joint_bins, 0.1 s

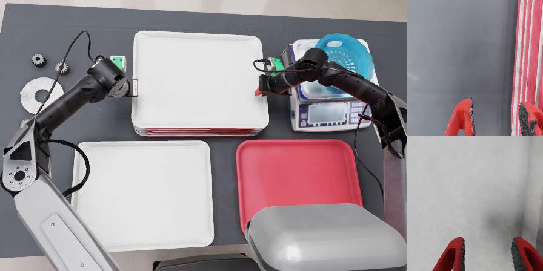R joints 34 157 -104 -1 -70 56, 558 -120 145, 8 26 -96, -4 -96 -27, 24. L joints -33 139 -96 18 71 -45, 574 324 139, 27 0 -96, -3 -100 0, 24. Camera 183 206 1010, 27 -14 -95, -7 -99 13

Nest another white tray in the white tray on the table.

128 130 121 130 128 123 65 128 132 122 127 128 131 65
